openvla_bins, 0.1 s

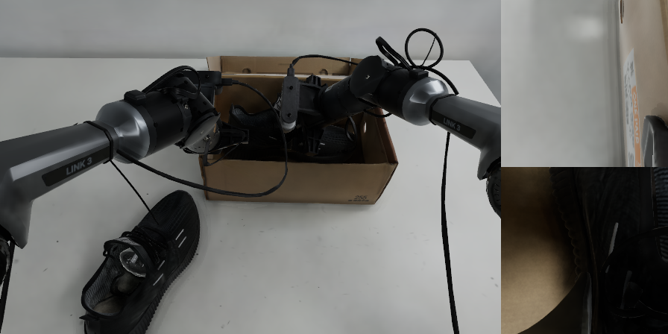R 73 -79 690, -47 17 86, 9 -97 24, 82. L -75 -44 617, 0 8 100, 100 4 0, 11. Camera 564, 1 -62 -78

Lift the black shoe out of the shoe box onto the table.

129 121 116 127 128 127 103 128 128 128 128 128 127 0
